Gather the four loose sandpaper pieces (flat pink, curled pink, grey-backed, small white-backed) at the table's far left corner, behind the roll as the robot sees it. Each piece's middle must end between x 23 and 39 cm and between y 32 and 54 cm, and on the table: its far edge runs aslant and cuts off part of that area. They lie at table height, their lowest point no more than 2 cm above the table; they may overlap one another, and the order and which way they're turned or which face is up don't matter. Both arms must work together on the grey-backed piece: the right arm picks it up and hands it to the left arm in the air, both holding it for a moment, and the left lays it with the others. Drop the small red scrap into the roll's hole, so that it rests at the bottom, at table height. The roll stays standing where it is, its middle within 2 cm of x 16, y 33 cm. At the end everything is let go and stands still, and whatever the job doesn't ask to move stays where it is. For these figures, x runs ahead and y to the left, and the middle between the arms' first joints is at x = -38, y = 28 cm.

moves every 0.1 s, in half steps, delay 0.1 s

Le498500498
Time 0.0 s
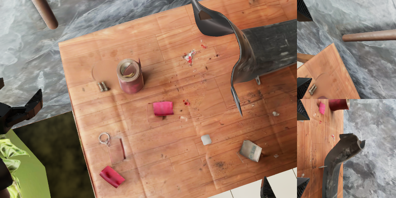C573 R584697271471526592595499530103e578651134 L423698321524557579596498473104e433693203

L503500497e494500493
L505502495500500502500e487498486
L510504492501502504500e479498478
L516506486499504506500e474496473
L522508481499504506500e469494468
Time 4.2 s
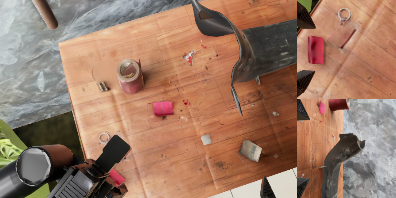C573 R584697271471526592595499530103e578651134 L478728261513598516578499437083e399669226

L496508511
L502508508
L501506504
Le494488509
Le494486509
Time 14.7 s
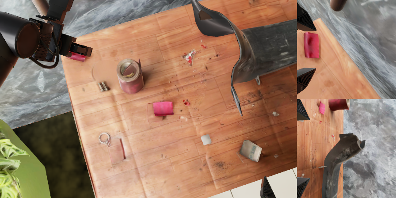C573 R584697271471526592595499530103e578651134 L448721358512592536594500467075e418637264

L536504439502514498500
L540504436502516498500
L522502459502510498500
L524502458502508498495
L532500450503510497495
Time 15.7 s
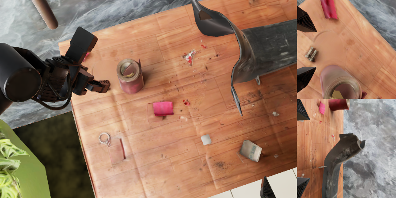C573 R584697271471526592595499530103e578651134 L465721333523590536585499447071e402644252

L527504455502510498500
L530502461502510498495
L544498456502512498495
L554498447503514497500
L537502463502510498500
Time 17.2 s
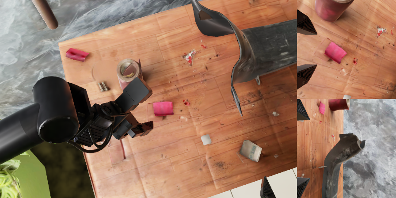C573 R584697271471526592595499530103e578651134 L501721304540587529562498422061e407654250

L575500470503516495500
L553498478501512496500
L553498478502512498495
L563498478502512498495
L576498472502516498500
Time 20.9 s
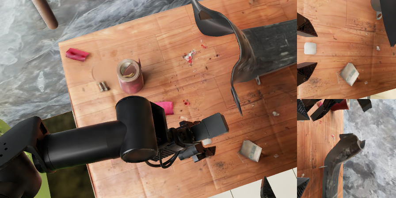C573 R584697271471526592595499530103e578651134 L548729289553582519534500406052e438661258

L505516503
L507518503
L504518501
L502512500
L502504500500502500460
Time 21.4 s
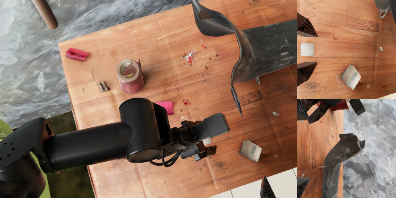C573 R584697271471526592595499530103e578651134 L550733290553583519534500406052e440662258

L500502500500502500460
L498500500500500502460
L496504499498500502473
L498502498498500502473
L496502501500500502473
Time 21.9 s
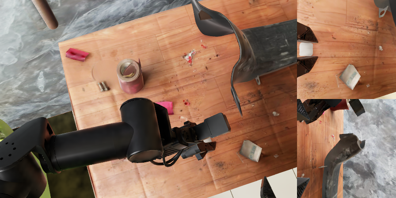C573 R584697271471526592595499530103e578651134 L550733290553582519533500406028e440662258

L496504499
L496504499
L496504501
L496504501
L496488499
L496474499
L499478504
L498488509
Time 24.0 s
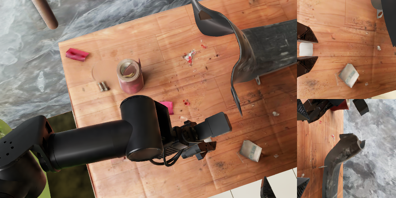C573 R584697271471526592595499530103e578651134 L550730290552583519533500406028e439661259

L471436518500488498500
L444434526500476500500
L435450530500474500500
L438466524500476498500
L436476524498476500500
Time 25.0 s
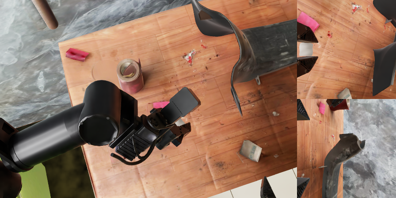C573 R584697271471526592595499530103e578651134 L526710299543584533561499421028e425660256

L461484517500486500500
L449476519500480500500
L436472528500474500500
L462486514500486500500
L462486514500486500500
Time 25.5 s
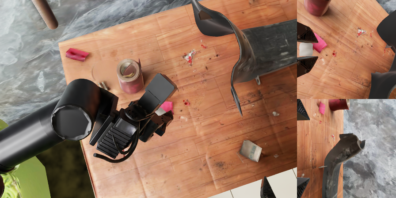C573 R584697271471526592595499530103e578651134 L513704305537584540574500432028e417659254

L448478517498480500500
L436472526498476500500
L461484517500486500500
L461484521502484500500
L448480523500478500500
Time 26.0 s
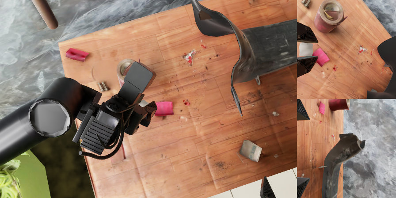C573 R584697271471526592595499530103e578651134 L503699308531584544582500443028e412657252

L436480528498476500500
L438486534498474500500
L439490542500472502500
L447494538500474502500
L452504541500486500500e475472499
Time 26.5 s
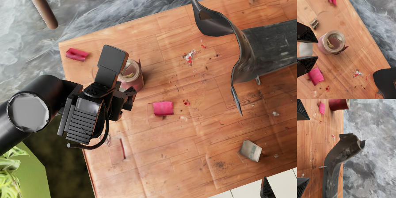C573 R584697271471526592595499530103e578651134 L488695316520585549592500462028e406654249

L451512547e476468501
L438512556
L453520555
L459526558
L463530557
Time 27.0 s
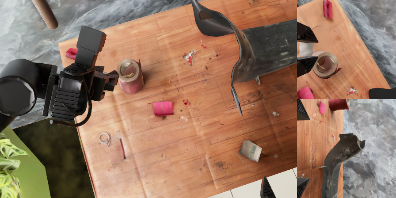C573 R584697271471526592595499530103e578651134 L476698328517584551594500467028e402649249

L480518533
L482520532
L481530545
L471538555
L486522532
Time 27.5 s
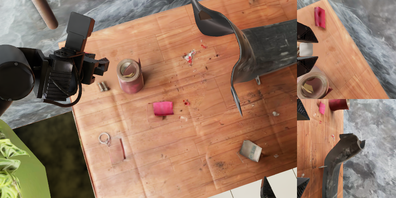C573 R584697271471526592595499530103e578651134 L468705341517584551595500468028e404648251

L486522532
L481530545
L471538553
L484522532
L487522534
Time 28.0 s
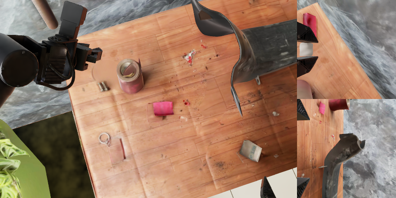C573 R584697271471526592595499530103e578651134 L462712351517585551595500467028e407647254

L481530547
L473538555
L487520534
L494528530
L492544541
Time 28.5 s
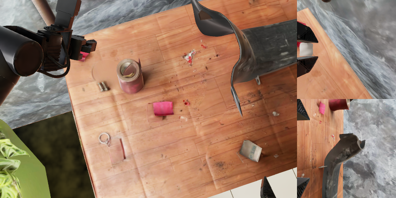C573 R584697271471526592595499530103e578651134 L457718361517585551595501468028e412645259

L488552539
L498546529
L507544521
L509538512
L508530507
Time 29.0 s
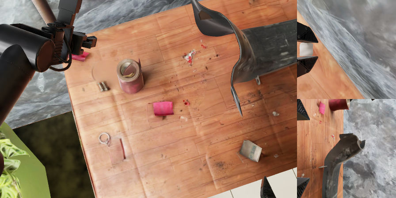C573 R584697271471526592595499530103e578651134 L455730370517584551595500468028e423645263

L507516505498500500519
L506508501498500500519
L504500501500500500515e504508499
L502502500500500500506
L511504496
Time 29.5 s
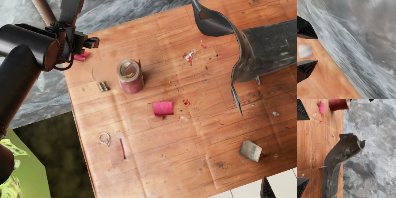C573 R584697271471526592595499530103e578651134 L455732371516585551595501468045e428646265

L509506496
L505504497
L503504497
L504504499
L502504500
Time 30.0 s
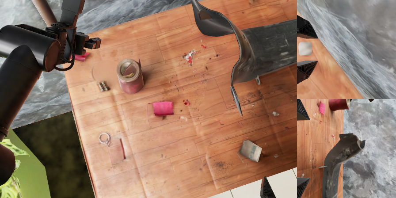C573 R584697271471526592595499530103e578651134 L456732371517585550595500468046e427646264

L503486495
L503468493
L496444493
L492430491
L495452497
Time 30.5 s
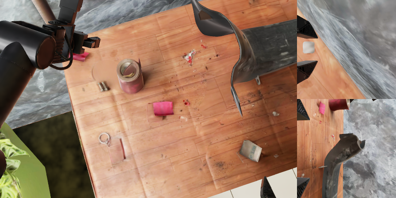C573 R584697271471526592595499530103e578651134 L456725369517585549595500468046e423645263

L498482502
hold
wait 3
L505498474498508502500
L509494449497516505500
Re539474500 L506494441497518505500
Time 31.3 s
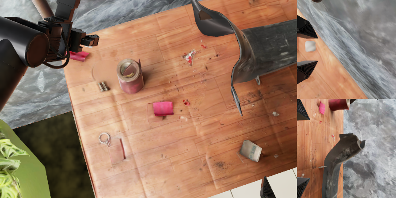C573 R584697271471526592595499530103e579651134 L457720366518585549593501464046e418643262

Re553466501 L502496444497518505500
R495508495 L504496444497518505500
R497506497 L506494443497516505500
Re534476505 L506494443497516505500
Re542472505 L506494443497518505500
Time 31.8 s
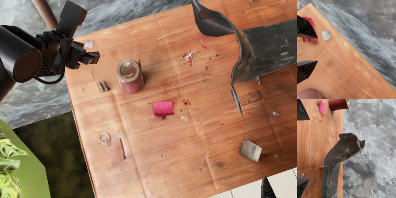C573 R585696271472526592595498530103e585647134 L459718351522587544587503450046e408643256

R493506495 L506494443497518505500
R497504497 L506494443497518505500
L511494445497518505505
Re524484505 L513492444497516505505
Re528482506 L515490446497516503500
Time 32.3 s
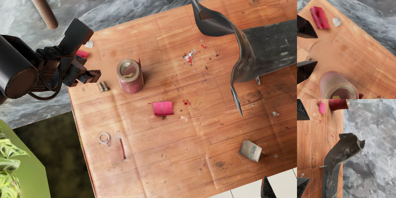C573 R585696271472526592595499530103e590643135 L462716337525589537577505437048e401642252

R495506495 L513492446497518505500
R499504496 L518494449497518505500
L523494454497518505500
L525492456497518505500
Re513492503 L527492455497518505500
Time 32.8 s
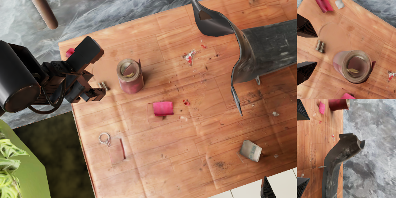C573 R584696271471526592595499530103e594641136 L467714324527592530566505425050e399640251

Re515490505 L530494461497520505500
R498504498 L536496466497520505500
L542496468497520505500
L544496468497520503500e514476519
R497508503494506501500 L547498473498518502505e520474524
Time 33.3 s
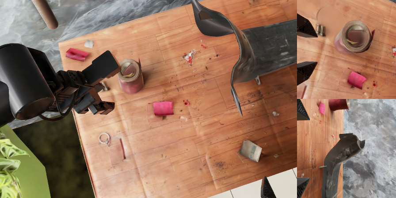C573 R584696271471526592595499530103e595640136 L475713314527594522553505415050e401638253

R495514505490512502500 L547496482499518506505
R490518508486518501494 L555498482499520504500
R490526510480524502494 L557500482497520505500
R484526512480526504491 L554504486497518505500
R484526514480526504493 L556506494497520505500e546474531
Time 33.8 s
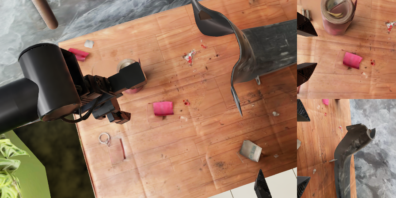C573 R584703272487539591599502514099e594641136 L488714309526595516538505408055e409634260

R483524516480526504492e508530517 L554508495497520505500e547470531
R483520518482526502494e509542525 L551504499499518504500
R479522519482524502492 L554508505499518504500
R480522523482524504494 L553514511497520505500
R483522526482524504492 L552516513497520505500
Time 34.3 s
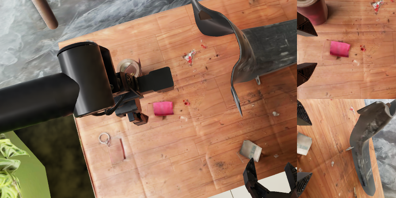C573 R582712274509557582599504486088e594651141 L501716308525597508522503402055e421629267

R485522528482526504494 L550516514499518504500
R487520527484526503492 L546522513499516504505
R488520529484526503494e478584576 L538526514499514504505
R491510522493514504500e503544553 L520518508498508502500
R493510524496508501500 L518516506498508502500
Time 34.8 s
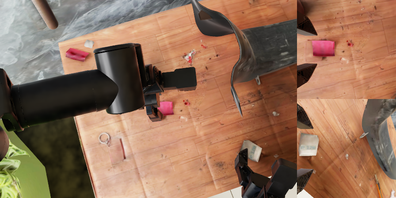C573 R581720277525571566593501463079e588672154 L511721311522597503508501400058e434627271

R499522513492510502500 L521518510498508502500
R493520516495510503500e498526537 L524518507498508502500
R498512511496508501500e512510526 L515512505
R496510509 L508514500
R500510508 L506516499
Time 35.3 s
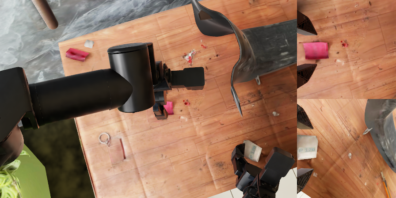C573 R580724280529575560590500456078e588678163 L515724314521598501503500400059e441628272

R500512508 L505518497
R502510508 L506516499
R500510508e518496506 L506516499
R501510506e520494506 L508516498e505524497
R498506502 L506512499e503522497
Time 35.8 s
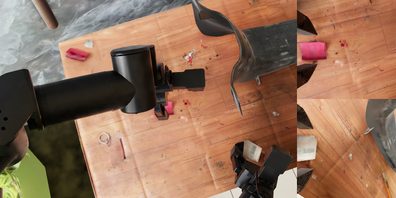C573 R580727282529575560590500456078e589678164 L516728314521598501503501400059e443630271

R498502502 L507508492
L503502497
hold
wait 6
R499512506500502500500 L503514495500496500500
R499524513500504500500 L505526493500490500500
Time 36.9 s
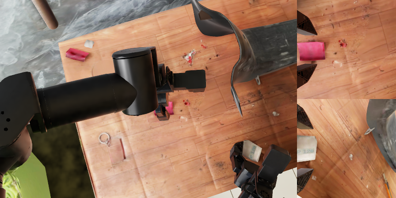C573 R580728282529574560590500456078e590678165 L517729314521598501503500400059e443632271

R496520509 L502522491498492500500
R497514505 L503516493
R499516506 L503518497
R501516504 L504518499
R500510502 L502514500
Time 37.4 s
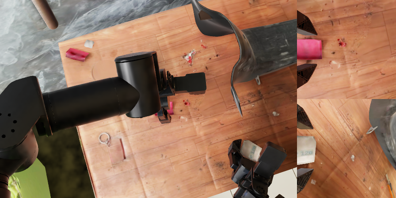C573 R580733284530574560589500455078e589679167 L518734313521598501507500400059e445636270

R500506502500502500460e509498504 L500508500500500500460
R498502500500502500460e509498504 L498504498500500500460e497512497
R498502500500500500460 L498502498502500500460e495510497
R500502498500500500460 L498506492498498500468
R500502498500500500460 L497504495498500500467
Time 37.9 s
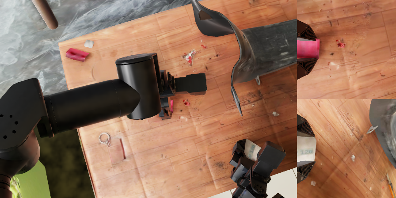C573 R580734285531574560589500454049e590679167 L518735313521598503507501400034e445638270

R500502498500500500460 L497504495498500500467
R499502496498500500460 L497504495
R499502496 L495504497
L495506497
L495506497
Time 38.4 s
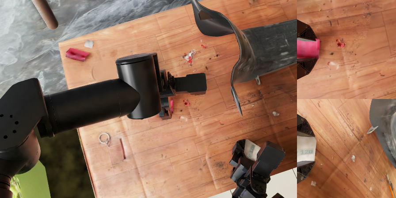C573 R580734285531574560589500454049e590679168 L518735313522598502507500400034e445638270

L495506497
R502488498 L495490497
R502474498 L495476497
R502476502 L496480501
R503490503 L497490505
L496498501
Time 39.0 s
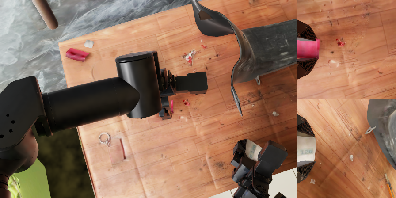C573 R580731284531575559589500454049e591679168 L518732313521598501507500400033e444636270

hold
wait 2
R498474502502500500507 L494476499500500502507
R494450501 L489450498
R475440505 L470450494503490497500
R459444507 L448464489505478495500
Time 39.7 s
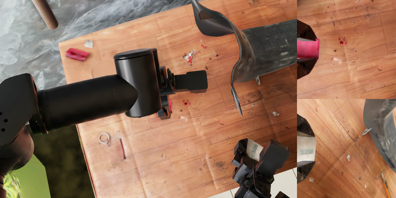C573 R579725284531575559589500454049e590680169 L516726311521598502509500400033e441634270

R453456508 L446482485501478496500
R463472508 L447492481501482496500
R471482506 L438498478501480496500
R470486502 L428502477501478496500
R478490503 L454504485500484498500
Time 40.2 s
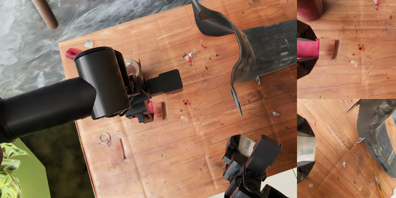C573 R571717285532574559589500454049e586684174 L502722308523597509527503404033e425638266

R488496501 L453504492499482496500e455502481
R496500501 L441500494503478495500e439498474
L423500504504474499500
L431500513503472495500
L431502521503468495500
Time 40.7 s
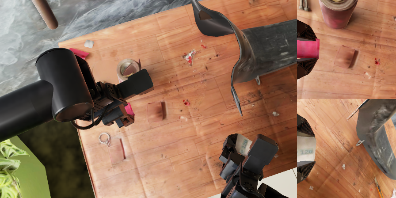C573 R569716286531574560589500454049e585685175 L487721307523596516545503411033e411640260

L448504517501476496500e462492477
L459504529501476496500e475486487
L450502552503470497500
L459500546503476497500
L469502547503478497500
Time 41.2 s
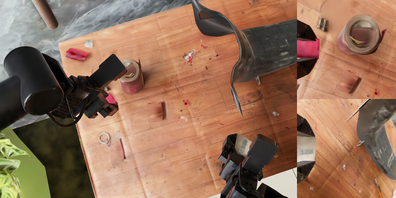C573 R569716286531574560589500454049e585685175 L475721315522595523565503424033e404641255

L474502559503474495500
L476500558503474495500
L484500559502478498500
L488502566502478498500
L491498573503476495500
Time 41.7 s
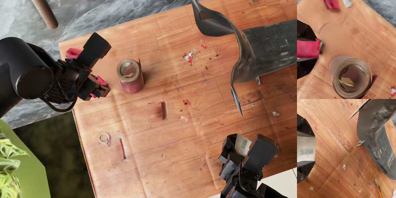C573 R569716286531574560589500454049e585685175 L468722329519594529580503440033e406641256

L496496546503484497500
L497498546503486497500
L499498564503482495500
L497498574503478497500
L505496550502486498500
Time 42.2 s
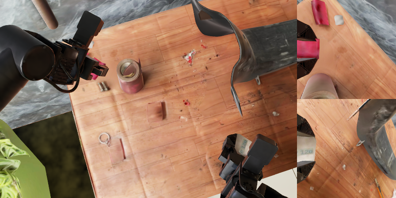C573 R569716286531574560589500454049e585685175 L466722344516592535589502454033e413641260

L506508548502486498500
L503520561503480497500
L505524552502482498500
L507534533500492498500
L507542525
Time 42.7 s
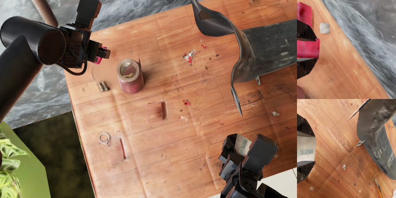C573 R569716286531574560589500454049e585685175 L466725357513591539595500468033e424641265

L505540513
L506532507
L505518503500500500521
L502510500500500500521
L502504500500500500516
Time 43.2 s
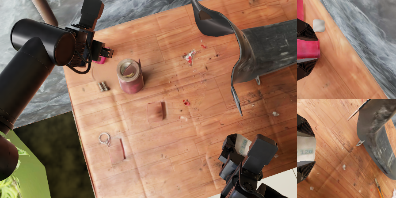C573 R569716286531574560589500454049e585685175 L466732360513591539595500468037e431642267

L502504498500500502506
hold
L503502497
hold
hold
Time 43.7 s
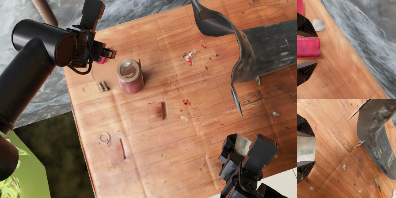C573 R569716286531574560589500454049e585685175 L467732360513591539595501468053e431642267

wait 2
L500486498
L497470497
L498474500
L497474503
L498474498
L498472500
